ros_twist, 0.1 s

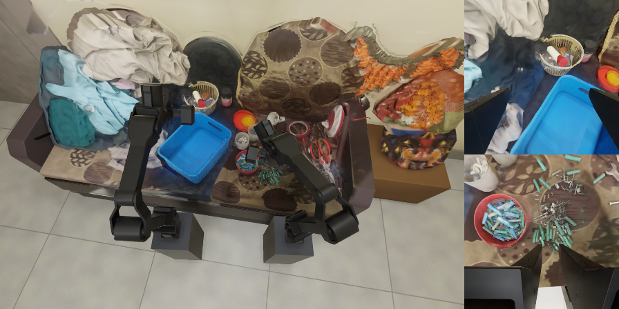R 236 -134 132, 27 -3 -96, -19 -98 -2, 18. L 354 226 282, 75 0 -66, -2 -100 -2, 86. Camera -174 -15 966, 47 3 -88, 4 -100 -1

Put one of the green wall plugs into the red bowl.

right_twist: {linear: {x: -0.061, y: 0.051, z: -0.158}, angular: {x: 0.04, y: 0.53, z: -0.17}}
right_gripper: {position: 0.017}
left_twist: {linear: {x: 0.000, y: 0.000, z: 0.000}, angular: {x: 0.00, y: 0.00, z: 0.00}}
left_gripper: {position: 0.086}
